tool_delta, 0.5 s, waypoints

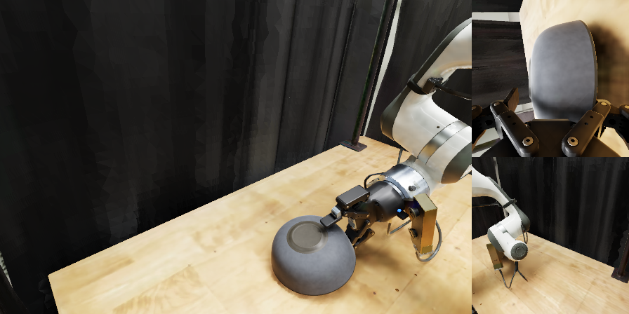R 200 406 427, -83 43 -35, 40 90 16, 87. Camera 484, 2 47 88, 100 -5 0

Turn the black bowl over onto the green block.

R504521504486502499501
